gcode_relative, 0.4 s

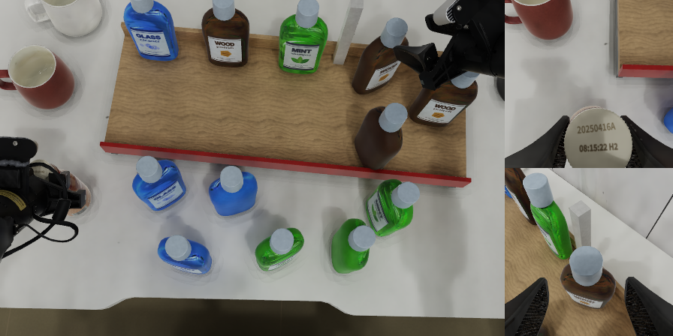R 483 -186 231, 47 59 -66, 77 -64 -2, 61. L 268 310 138, 53 2 -85, 2 -100 -1, 38. Camera 101 5 864, 28 2 -96, 9 -100 0

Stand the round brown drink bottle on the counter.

T1 G91 G1 X0.0 Y0.0 Z0.0 A0.0 B0.0 C0.0 S59.7
T2 G91 G1 X-0.5 Y-0.6 Z-1.4 A-0.3 B-0.1 C-0.1 S21.7
